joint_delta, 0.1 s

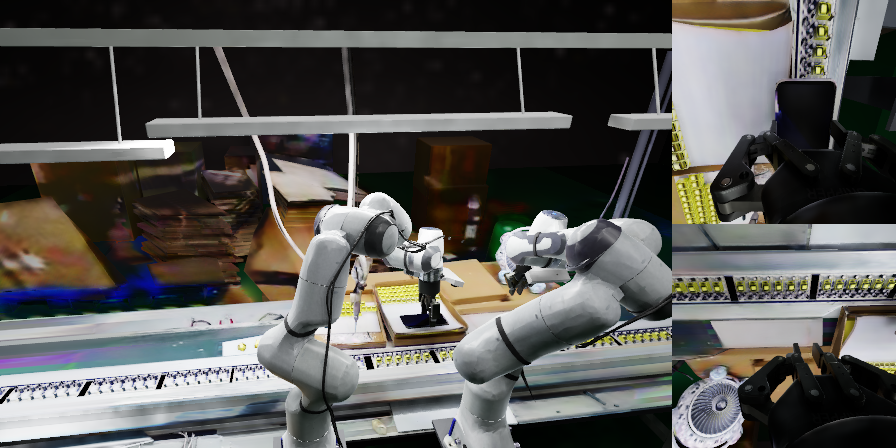R joints 29 -37 -71 -144 -37 136 -16, 380 -529 364, 26 0 -97, 0 100 0, 24. L joints -38 23 -10 -111 -4 129 -135, 388 -219 260, -15 -2 -99, -99 -1 15, 78. Camera -672 244 1124, 91 -11 -40, -12 -99 0

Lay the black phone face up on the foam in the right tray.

R500500500500500500500499 L506574512621512454513460
